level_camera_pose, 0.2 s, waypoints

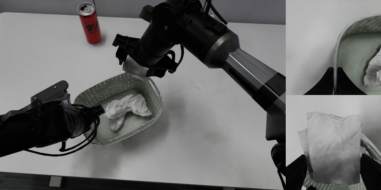R -16 469 316, -32 92 21, 89 37 -26, 63. L -155 555 201, -3 94 34, 89 -14 44, 3. Camera 678, 0 89 45, 100 0 0
R496617329468592521589537474063 L461639300497594534589486544003

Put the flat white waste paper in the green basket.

R490623315471595512583531454023 L461639300497594534589486544000
